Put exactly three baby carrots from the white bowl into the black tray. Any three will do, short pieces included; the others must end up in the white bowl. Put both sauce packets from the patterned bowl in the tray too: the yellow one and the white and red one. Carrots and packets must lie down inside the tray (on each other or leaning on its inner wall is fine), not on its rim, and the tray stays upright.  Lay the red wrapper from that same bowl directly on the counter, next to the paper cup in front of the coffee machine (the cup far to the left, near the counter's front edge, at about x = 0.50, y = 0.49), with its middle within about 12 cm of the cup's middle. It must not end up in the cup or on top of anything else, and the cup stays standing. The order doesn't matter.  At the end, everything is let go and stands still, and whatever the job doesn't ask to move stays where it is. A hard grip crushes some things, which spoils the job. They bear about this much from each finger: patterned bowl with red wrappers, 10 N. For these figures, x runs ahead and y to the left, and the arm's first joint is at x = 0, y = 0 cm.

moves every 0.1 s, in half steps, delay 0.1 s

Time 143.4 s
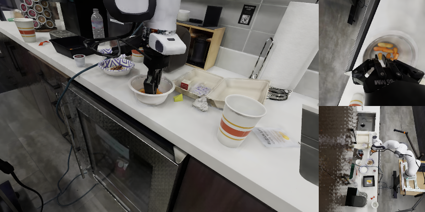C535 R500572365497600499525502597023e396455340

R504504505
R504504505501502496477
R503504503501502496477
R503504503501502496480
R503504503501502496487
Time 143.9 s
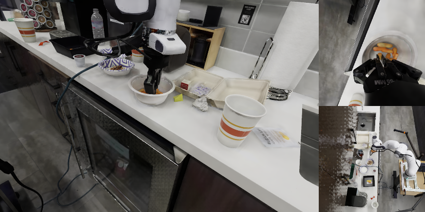C535 R499572365497600499524501597013e396455340

R503504503501502496487
R501504502501502496487
R498504501
R496504501
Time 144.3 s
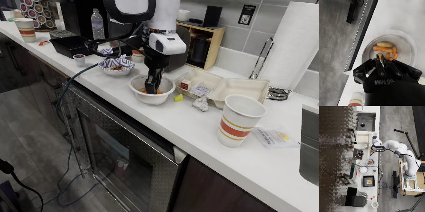C535 R501572365499600500525501597013e396455340

R494504500
R494504500
R494470500
R494434500
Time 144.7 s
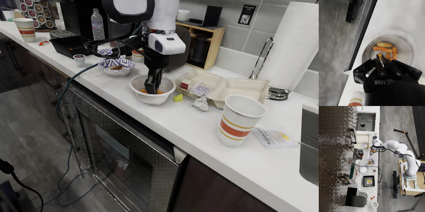C535 R501572365500600500525500597013e395455340

R494390500
R493350498
R489370493
R488406489
